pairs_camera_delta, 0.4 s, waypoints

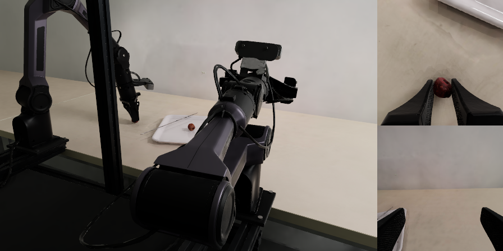R 172 -100 715, 36 -24 90, 93 19 -32, 100. L -193 -33 1101, 20 89 42, 31 35 -88, 23. Camera 380, 0 -94 -35

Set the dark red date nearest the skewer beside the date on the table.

R: position x=+0 y=+0 z=+0 | L: position x=-4 y=+9 z=+2 rotation rx=-0.8 ry=-1.2 rz=+0.1 grip=-1
